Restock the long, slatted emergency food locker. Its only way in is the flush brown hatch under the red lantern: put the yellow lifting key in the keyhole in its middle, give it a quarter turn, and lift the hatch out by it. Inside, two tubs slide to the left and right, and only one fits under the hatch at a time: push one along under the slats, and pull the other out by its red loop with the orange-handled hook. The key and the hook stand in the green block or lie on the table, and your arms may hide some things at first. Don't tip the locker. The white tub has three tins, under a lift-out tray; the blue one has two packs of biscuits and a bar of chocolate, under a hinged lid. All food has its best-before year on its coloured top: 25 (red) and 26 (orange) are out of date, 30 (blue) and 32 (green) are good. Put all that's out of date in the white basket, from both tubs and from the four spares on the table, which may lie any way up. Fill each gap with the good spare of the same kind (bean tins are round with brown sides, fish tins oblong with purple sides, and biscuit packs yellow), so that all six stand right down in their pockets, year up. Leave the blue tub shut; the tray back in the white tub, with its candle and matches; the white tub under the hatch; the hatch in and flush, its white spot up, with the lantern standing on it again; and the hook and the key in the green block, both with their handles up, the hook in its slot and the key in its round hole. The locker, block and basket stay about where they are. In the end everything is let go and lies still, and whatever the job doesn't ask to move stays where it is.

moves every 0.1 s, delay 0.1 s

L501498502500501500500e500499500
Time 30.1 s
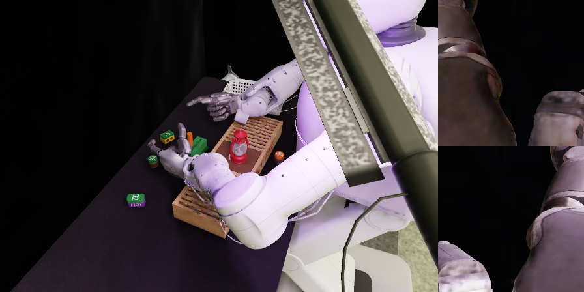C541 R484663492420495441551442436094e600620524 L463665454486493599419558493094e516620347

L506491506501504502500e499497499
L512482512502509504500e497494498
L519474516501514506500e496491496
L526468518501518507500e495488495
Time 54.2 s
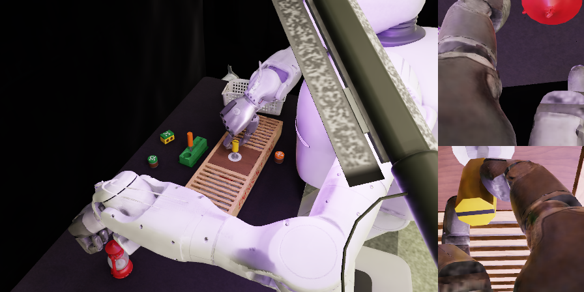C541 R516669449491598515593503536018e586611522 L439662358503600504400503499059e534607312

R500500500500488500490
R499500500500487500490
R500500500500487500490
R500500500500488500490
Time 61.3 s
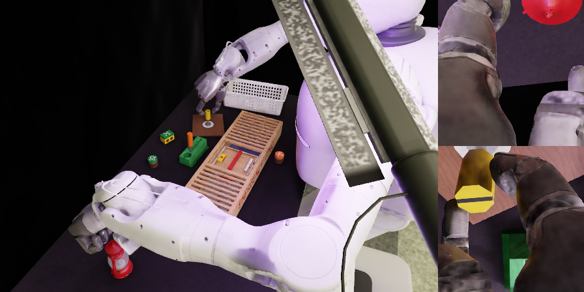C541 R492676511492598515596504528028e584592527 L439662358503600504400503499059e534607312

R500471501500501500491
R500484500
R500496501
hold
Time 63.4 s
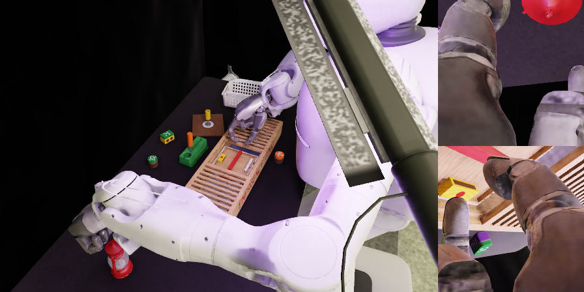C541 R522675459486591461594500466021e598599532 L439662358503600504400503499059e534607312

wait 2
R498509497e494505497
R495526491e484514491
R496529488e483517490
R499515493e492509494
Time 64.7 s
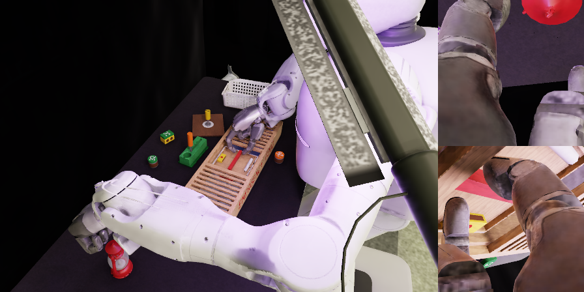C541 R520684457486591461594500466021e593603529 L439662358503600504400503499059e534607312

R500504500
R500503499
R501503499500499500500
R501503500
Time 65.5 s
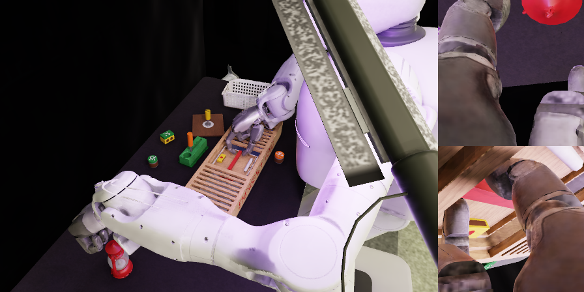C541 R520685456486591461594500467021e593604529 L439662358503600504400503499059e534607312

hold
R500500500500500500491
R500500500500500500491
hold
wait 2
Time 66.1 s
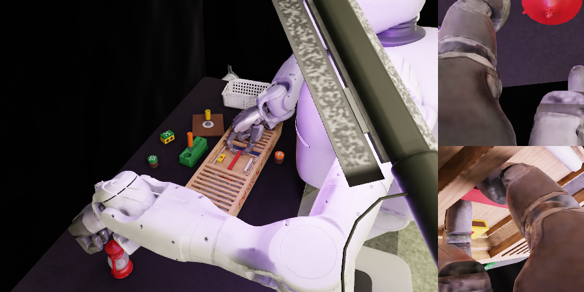C541 R520685456486591461594500467012e593604529 L439662358503600504400503499059e534607312

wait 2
R500500500
R500500500500500500489
R500500500500500500489
R500500500500500500494
R500500500500500500494
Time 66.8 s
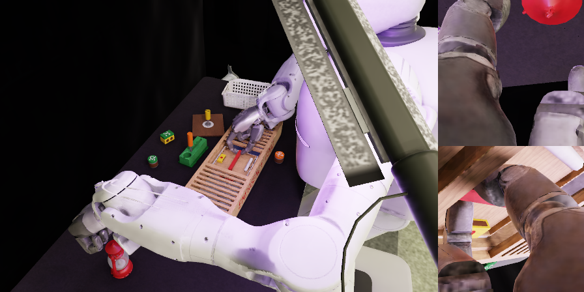C541 R520685456486591461594500467008e593604529 L439662358503600504400503499059e534607312

R500500500500500500494
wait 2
R498500495
R495500489
R494500486
R494500487
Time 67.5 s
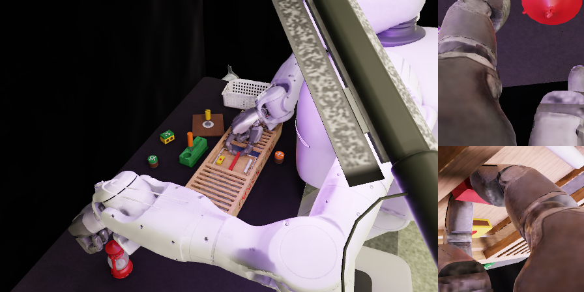C541 R518685453486591461594500466008e590605527 L439662358503600504400503499059e534607312

R496500491
R496500491
R495500489
R496500489
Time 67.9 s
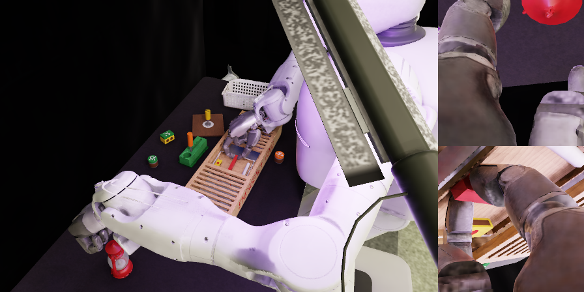C541 R516685449486591461594500466008e587606525 L439662358503600504400503499059e534607312

R496500490
R496500491
R497500492
R498500493
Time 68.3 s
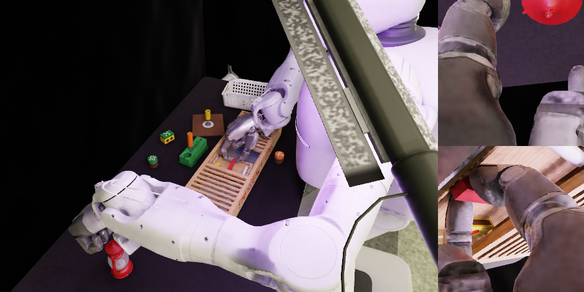C541 R515685446486591461594500466008e583606523 L439662358503600504400503499059e534607312

R498500493
R498500494
R498500495e474474489
R498500495e472472487
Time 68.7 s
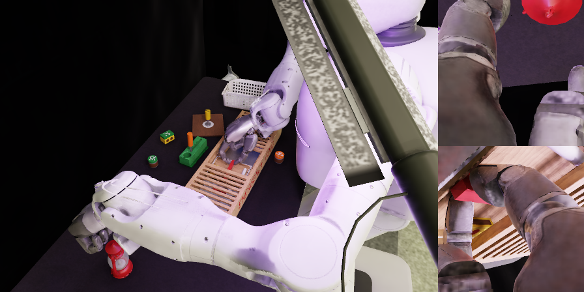C541 R513685443486591461594500466008e578603521 L439662358503600504400503499059e534607312

R499500495
R499500495
R499500496
R499500496
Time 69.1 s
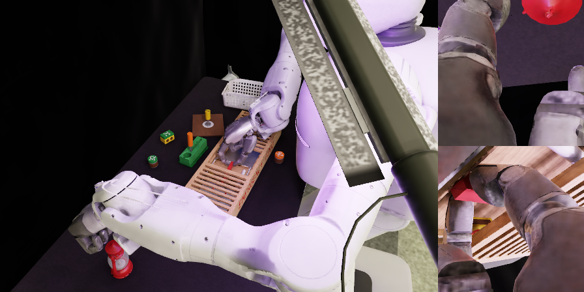C541 R513685442486591461594500466008e572597517 L439662358503600504400503499059e534607312

R499500496
R499500496
R499500496
R499500496
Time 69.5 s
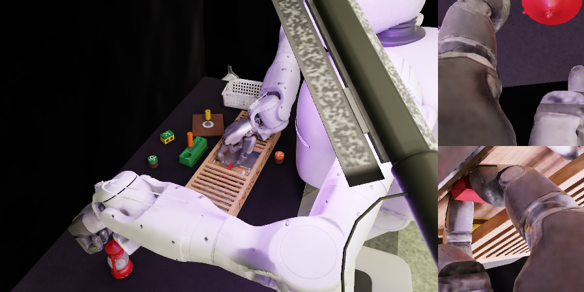C541 R512685441486591461594500466008e569595515 L439662358503600504400503499060e534607312

R499500496e490492491
R499500496e489490490
R499501495
R499500496
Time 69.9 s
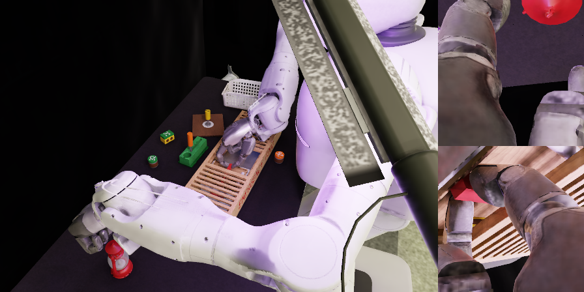C541 R511685439486591461594500466008e566593513 L439662358503600504400503499060e534607312

hold
Re496495496
Re496495496
hold
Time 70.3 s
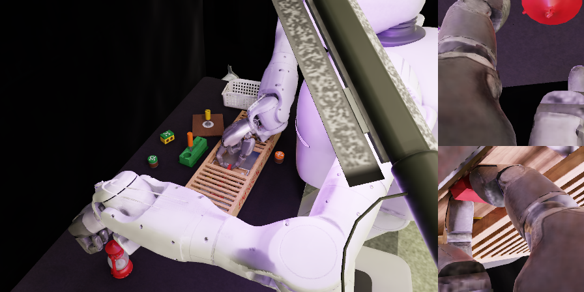C541 R511685439486591461594500466008e565592512 L439662358503600504400503499060e534607312

hold
hold
hold
R501500500500500500514
R501500500500500500513
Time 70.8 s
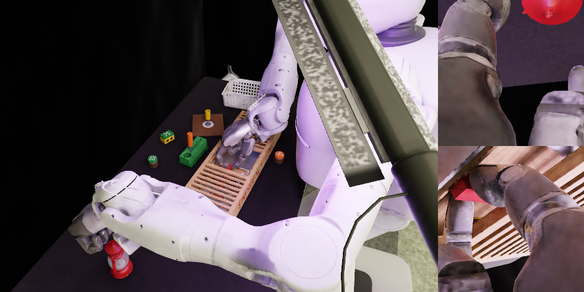C541 R511685439486591461594500466008e565591511 L439662358503600504400503499060e534607312

R500499500500500500509
R499497500e492487491
R500486500500500500505e492476492
R499475500
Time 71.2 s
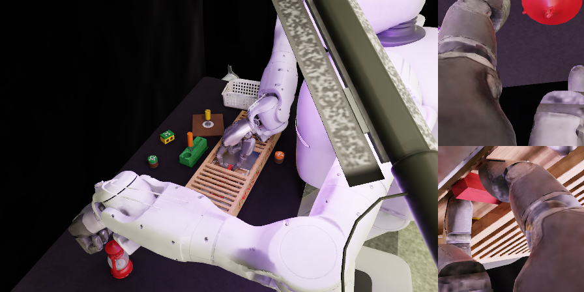C541 R512683439486591461594500467017e564588510 L439662358503600504400503499060e534607312

R499477501500500501524
R499483501500500500522
R499491501500501500512e496484494
R499497501e495489492
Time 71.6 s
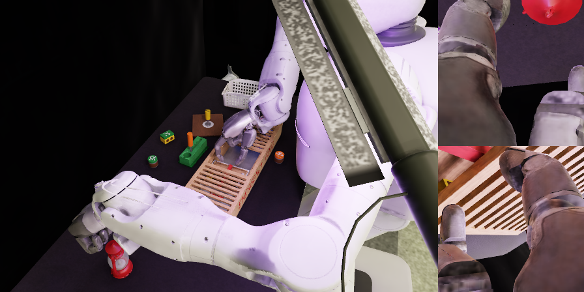C541 R511676439486591461594500466040e564581510 L439662358503600504400503499060e534607312

hold
hold
hold
R491497500499500501500e502504503
R468490503496502503500e507514510
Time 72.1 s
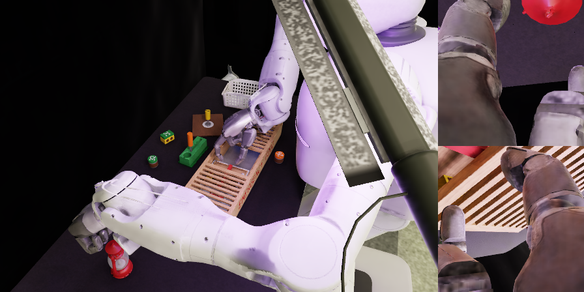C541 R510675439485591461594501466040e564582511 L439662358503600504400503499060e534607312

R444482515494505504500e514525518
R432478536494509503500e520531522
R436481557495512502500e523531521
R452487564496512500500e522526517
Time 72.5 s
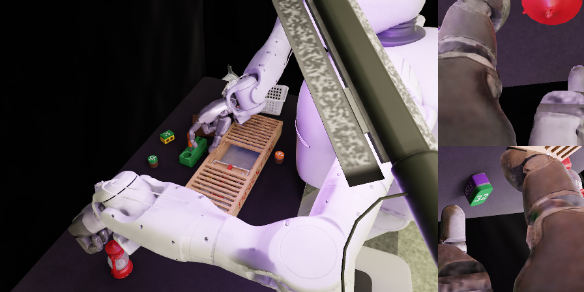C541 R484667452476586456590502456040e570590516 L439662358503600504400503499060e534607312

R474494548497509499500e516516511
R491498521499504499500e507506504
R499500504
hold
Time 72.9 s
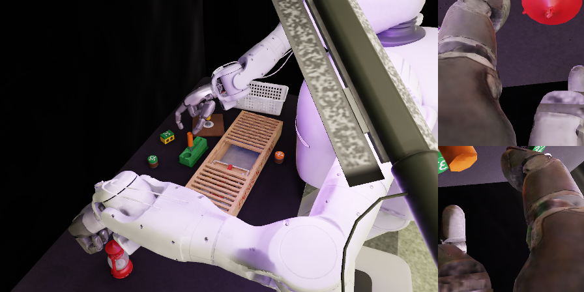C541 R477665464474586455586500449040e575596520 L439662358503600504400503499060e534607312

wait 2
R500510500e499505498
R502528500500499501500e497514495
R504531498e497516494
R503516499e499509497
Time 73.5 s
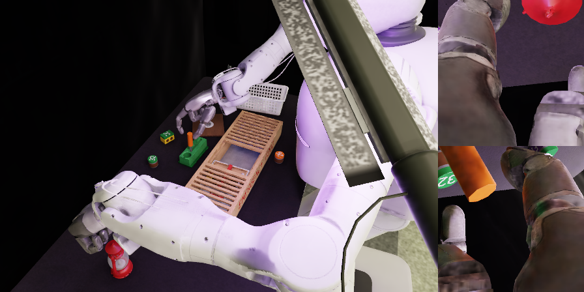C541 R478674465473586456586500449040e574599519 L439662358503600504400503499060e534607312

R500503499
hold
hold
hold
R500499499500499500489
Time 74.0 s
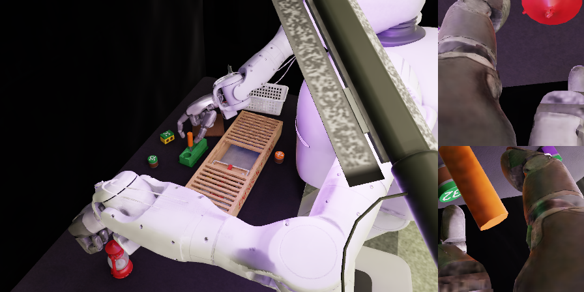C541 R478675464473585455586501449040e574601518 L439662358503600504400503499060e534607312

R500499499500499500489
R500500499500500500464
R500500499500500500470
R500500500500500500488
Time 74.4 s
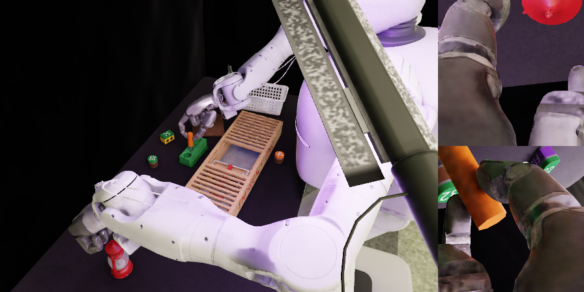C541 R478675464474585455587501450014e574600519 L439662358503600504400503499060e534607312

R500500500500500500488
R500500500500500500488
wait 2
R500487500
R500475500
R499473501
R500476501
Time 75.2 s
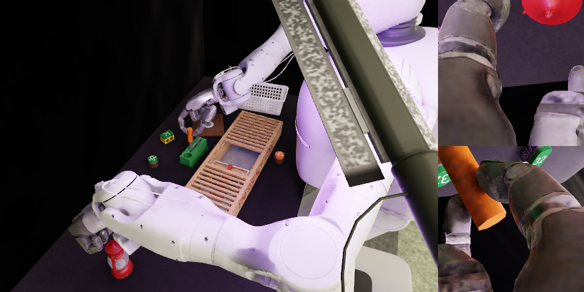C541 R478667464474585455587501450014e575597520 L439662358503600504400503499060e534607312

R500486501e500487502
R500496501e498492500
hold
hold
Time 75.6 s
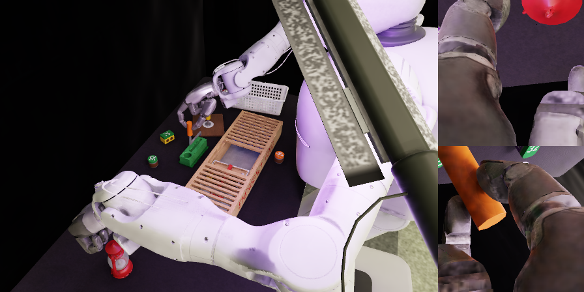C541 R478663464474586456587501450014e575593521 L439662358503600504400503499060e534607312

hold
R501490500
R501480500
R504473500
R508471498
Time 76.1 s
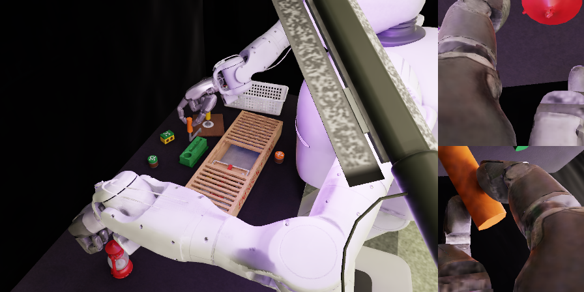C541 R479656464474585455587501450014e577589522 L439662358503600504400503499060e534607312

R509476497
R509482497e503479502
R505491499e500484500
R500496500
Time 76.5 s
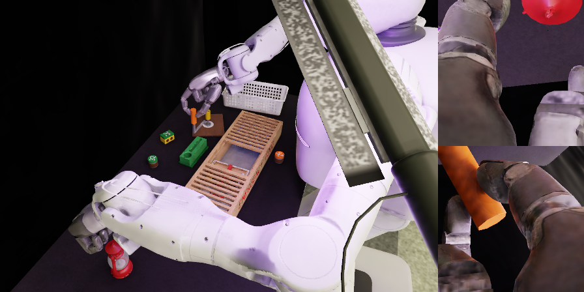C541 R482648463473585455587501450014e579584524 L439662358503600504400503499060e534607312

hold
hold
R511505495500496499490e504503503
R540516481501486498490e515509510
R571523467501477498490e527515516
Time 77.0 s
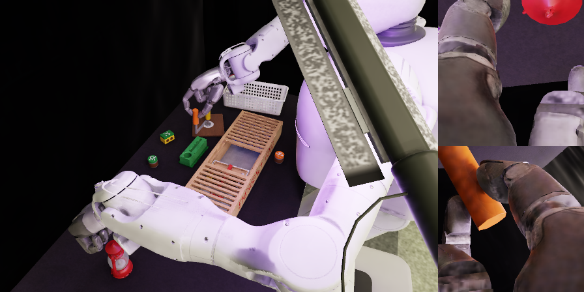C541 R490651458479586454591500459014e582585526 L439662358503600504400503499060e534607312

R587521461501473498490e534518518
R582512464500475499490e533516515
R555504477499483500490e523509509
R522501492499494500490e510503504
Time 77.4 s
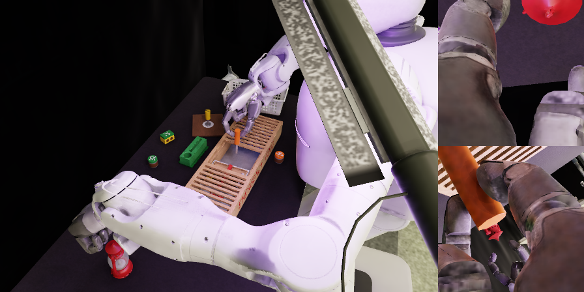C541 R521656444497586449600499492014e592590531 L439662358503600504400503499060e534607312

R504500499
hold
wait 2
R499512501e497505498
R499534501e491514495
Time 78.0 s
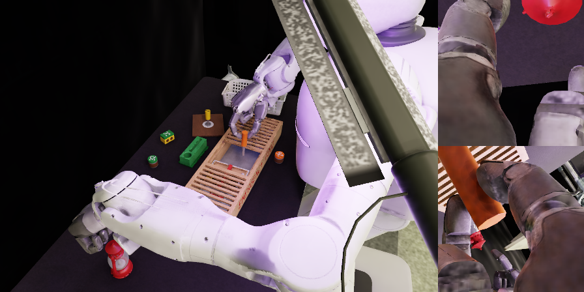C541 R522658444497586449600499492014e594592531 L439662358503600504400503499060e534607312

R502539499e491517494
R502520499e495509497
R501504499
hold
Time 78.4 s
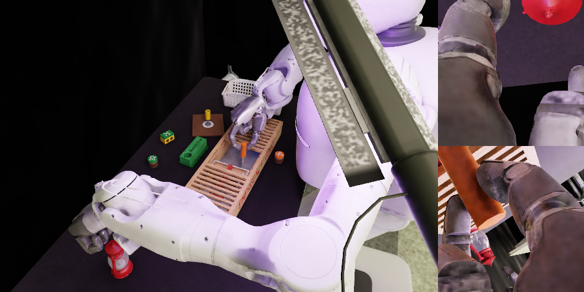C541 R522668444497586449600499492014e592595530 L439662358503600504400503499060e534607312

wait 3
R502500506
R505500511
R506500513
R505500509
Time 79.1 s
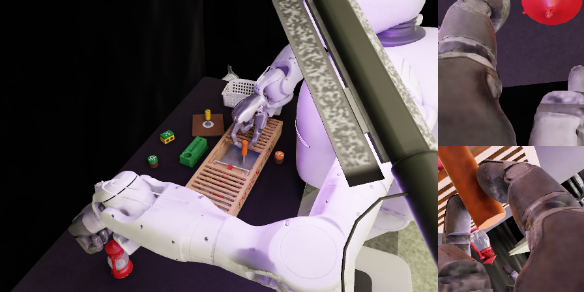C541 R524668447497586449600499492014e595595531 L439662358503600504400503499060e534607312

R505500509
R506500512
R506500513
R507500513
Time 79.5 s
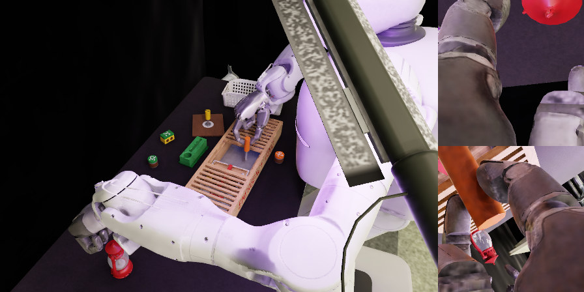C541 R526668452497586449600499492014e599594533 L439662358503600504400503499060e534607312

R505500509
R505500509
R506500512
R505500511
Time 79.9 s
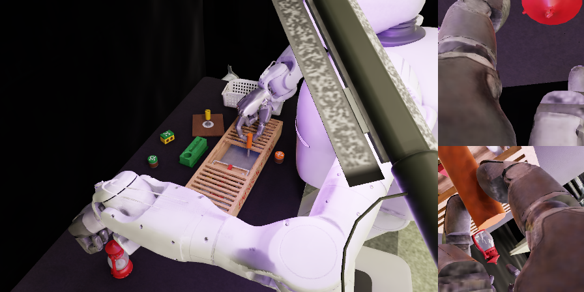C541 R529668456497586449600499492014e603593534 L439662358503600504400503499060e534607312

R502504501500498500490
R499509493500496500490
R498510490500495500490
R499507493500497500490
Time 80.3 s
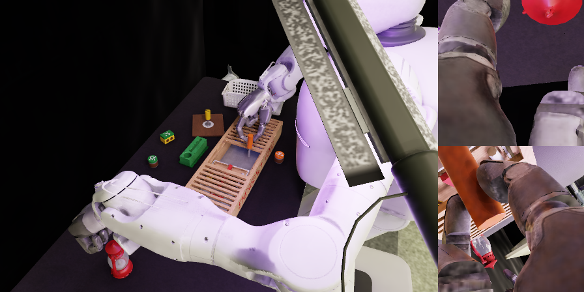C541 R528671455499586449600499497014e602593534 L439662358503600504400503499060e534607312

R498502491500495500490
R498500487500493500490
R498500485499492500490
R498500486500492499490
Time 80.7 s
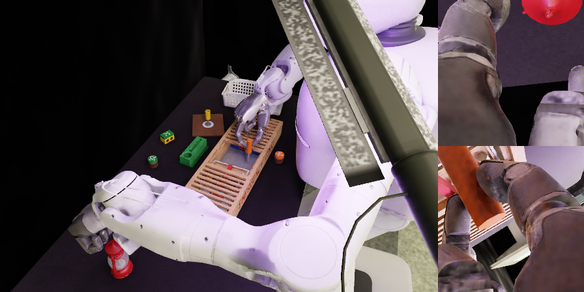C541 R527672451504586449600499505014e597594532 L439662358503600504400503499060e534607312

R498500489500494499490
R498499489500493500490
R498500487500491500490
R497500485500490500490
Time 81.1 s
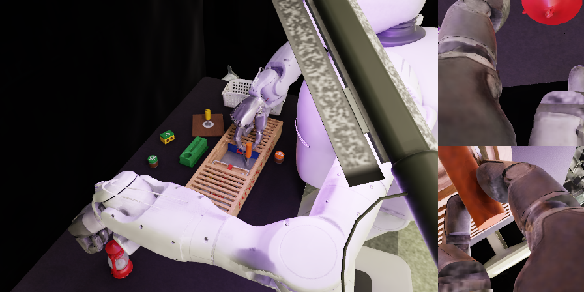C541 R526672446510586450599498516014e591594530 L439662358503600504400503499060e534607312

R498500487500491500490
R498499487500491500490
R497500486500490500490
R498500488500492500490
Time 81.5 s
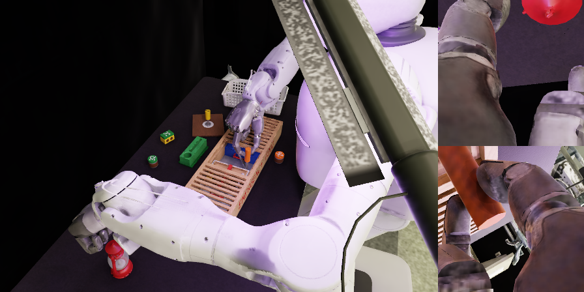C541 R525672440517586452595498530014e585595527 L439662358503600504400503499060e534607312

R498500489500492500490
R497500487500490500490
R497499485499489500490
R499499491499494500490
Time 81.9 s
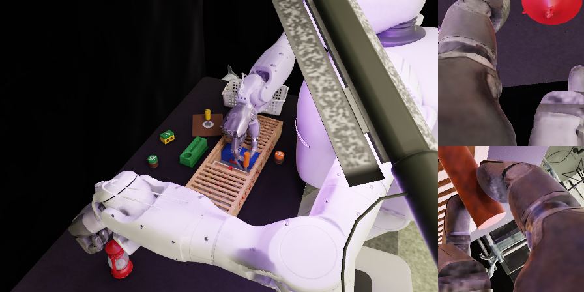C541 R524672435523586454591498542014e578595523 L439662358503600504400503499060e534607312

R498499491500494500490
R497500488500491500490
R497499485500489500490
R498500491500493500490
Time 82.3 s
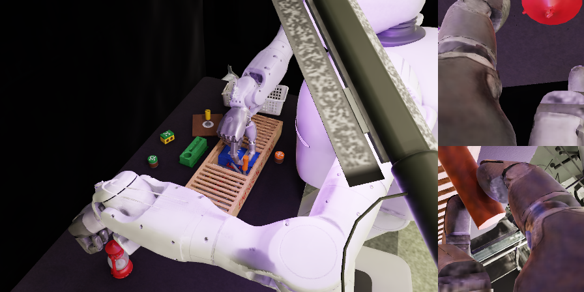C541 R523672431528586457585498552014e574595520 L439662358503600504400503499060e534607312

R500491498
R502482502
R501474502
R500470501
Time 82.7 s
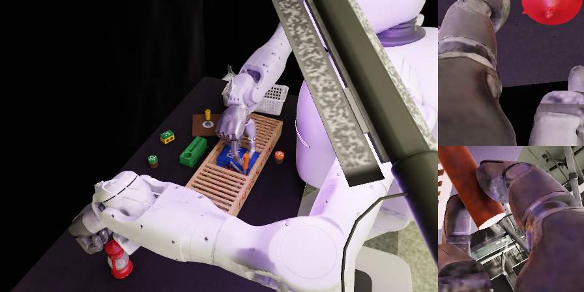C541 R523665430529586458584498554014e573592519 L439662358503600504400503499060e534607312

R499474501
R499480501
R500490501
R500498500
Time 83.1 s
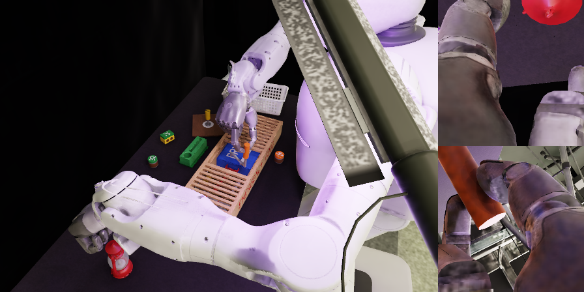C541 R523656431529586458584499554014e575588521 L439662358503600504400503499060e534607312

hold
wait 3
R495500501500502501490e500501500
R482501503500509502490e500503500
R465501506499518503490e500507500
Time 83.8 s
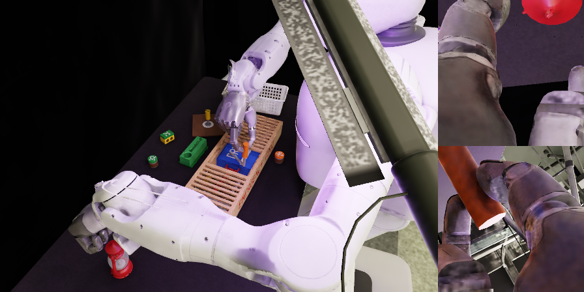C541 R519657431525586456587500549014e575589521 L439662358503600504400503499060e534607312

R451501511498525504490e500511500
R443502519498530504490e501513499
R441504528498534502490e501514499
R444505537498536500490e501514499
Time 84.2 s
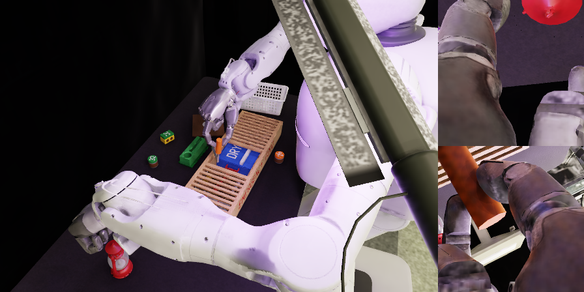C541 R496658439500586449600505507014e575593521 L439662358503600504400503499060e534607312

R451507543499536499490e502514499
R461509544499534498490e502513499
R472510541498529497490e502511499
R482509533498522497490e502508499
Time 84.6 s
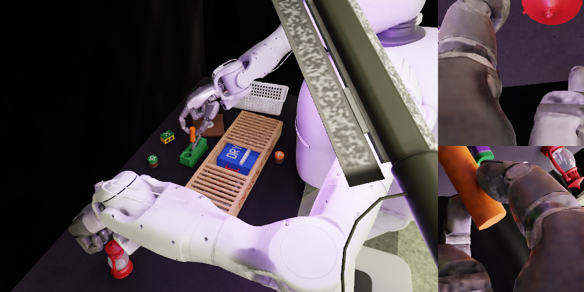C541 R479661457477585453591502459014e576598520 L439662358503600504400503499060e534607312

R491506520499513498490e501505500
R497502507500505499490e500502500
hold
hold
